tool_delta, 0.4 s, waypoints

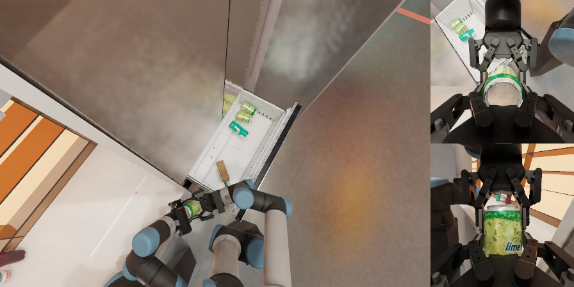R -117 989 2, -93 19 -32, -35 -20 91, 63. L -128 966 -8, 33 89 32, 35 20 -92, 63. Camera 1432, 0 95 30, 100 0 0

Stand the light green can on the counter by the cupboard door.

R500500500500500500514 L500498499500500500485
